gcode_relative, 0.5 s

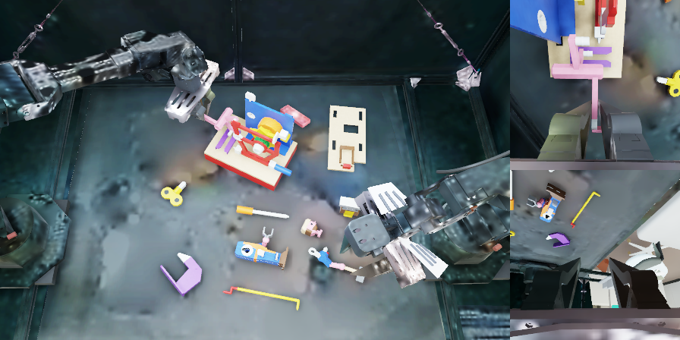R -108 -186 229, -22 58 -78, -93 -36 -1, 35. L 258 84 108, -5 -6 -100, -89 46 1, 5. Camera -313 -21 961, 45 -1 -89, -1 -100 1

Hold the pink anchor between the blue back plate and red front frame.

T1 G91 G1 X0.0 Y0.0 Z0.0 A0.0 B0.0 C0.0 S35.6
T2 G91 G1 X-4.0 Y-7.7 Z-2.7 A0.0 B0.0 C0.0 S0.0
